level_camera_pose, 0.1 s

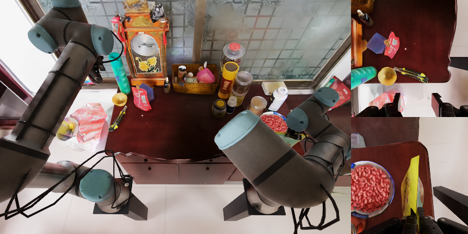R 529 877 444, 0 100 1, -14 1 -99, 6. L -334 603 604, 0 100 0, -2 0 -100, 52. Camera 983, -2 84 53, 100 3 0
R632719361500600501486501401006 L416651401500600500498500400052

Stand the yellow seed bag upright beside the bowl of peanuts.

R632719361500600501486501401046 L417651401500600501498501400052
